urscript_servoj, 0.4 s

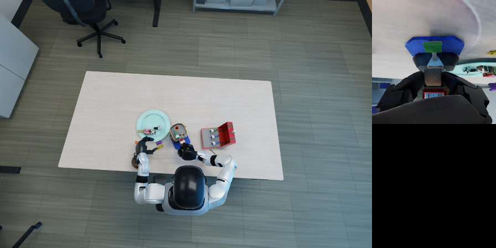R joints -73 -40 118 3 -73 39 -38, 271 31 76, 74 34 -58, -42 91 -1, 23, tips -9 67 130, -9 96 128, -47 41 57. L joints 0 27 9 -22 11 40 -3, 265 223 97, 37 -68 -63, 88 48 -1, 48, tips 6 55 124, 6 113 131, 45 46 56. Camera 65 16 1132, 32 1 -95, 8 -100 1
servoj([-1.2738, -0.6959, 2.0591, 0.0594, -1.2670, 0.6882, -0.6677]) # right
rq_move(194) # right
set_thumb([-0.009, 0.067, 0.130]) # right
set_index([-0.009, 0.096, 0.128]) # right
set_middle([-0.047, 0.041, 0.057]) # right
servoj([-0.0072, 0.4709, 0.1519, -0.3926, 0.1938, 0.7046, -0.0562]) # left
rq_move(124) # left
set_thumb([0.006, 0.055, 0.124]) # left
set_index([0.006, 0.113, 0.131]) # left
set_middle([0.045, 0.046, 0.056]) # left

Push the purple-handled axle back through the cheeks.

servoj([-1.2913, -0.6333, 2.0200, 0.1806, -1.1912, 0.6169, -0.7302]) # right
rq_move(255) # right
rq_move(106) # left
set_thumb([0.005, 0.055, 0.124]) # left
set_index([0.005, 0.112, 0.131]) # left
